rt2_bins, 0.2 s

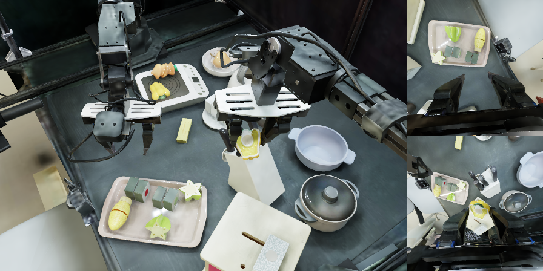R -12 -159 217, -8 14 -99, 92 -36 -13, 46. L -185 13 112, -15 -23 -96, -86 51 1, 58. Camera -290 -471 723, 33 55 -77, 86 -51 0

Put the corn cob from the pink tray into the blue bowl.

0 106 121 128 129 130 118 160 114 112 122 125 129 121 0
